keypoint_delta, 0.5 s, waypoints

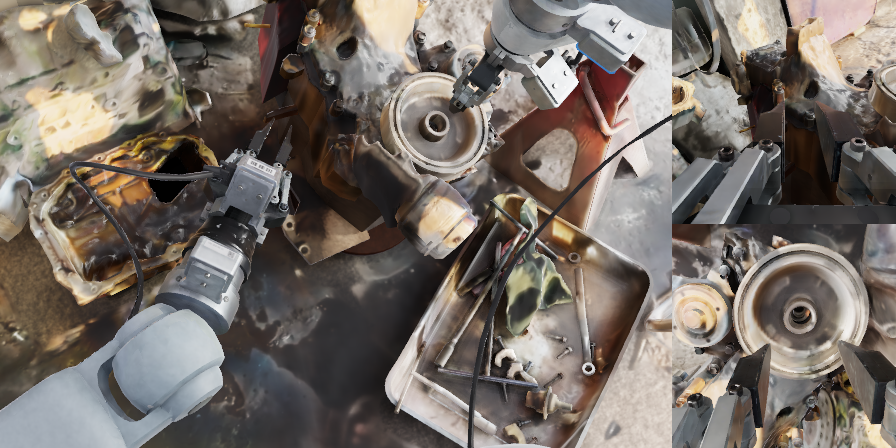R 154 718 484, -17 97 16, -60 3 -80, 46. L -64 698 424, 29 18 94, 90 27 -33, 20. Camera 1195, 0 92 40, 100 0 0

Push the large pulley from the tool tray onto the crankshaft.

done
